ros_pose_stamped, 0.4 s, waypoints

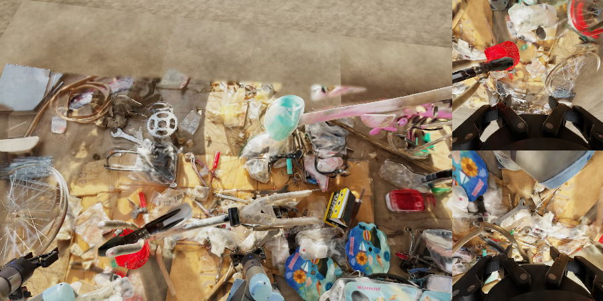R 260 -221 310, 47 2 -88, -3 100 1, 88. L 381 513 568, 45 -3 -89, 3 100 -2, 87. Camera 235 -127 1615, 37 -7 -93, -19 -98 0
right_pose: {position: {x: 0.2601, y: -0.2206, z: 0.3102}, orientation: {x: -0.013, y: 0.971, z: 0.007, w: 0.240}}
right_gripper: {position: 0.0876}
left_pose: {position: {x: 0.3808, y: 0.5130, z: 0.5679}, orientation: {x: 0.014, y: 0.972, z: -0.014, w: 0.233}}
left_gripper: {position: 0.0872}

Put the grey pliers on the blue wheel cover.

right_pose: {position: {x: 0.2606, y: -0.2363, z: 0.2724}, orientation: {x: -0.023, y: 0.982, z: 0.003, w: 0.189}}
right_gripper: {position: 0.0736}
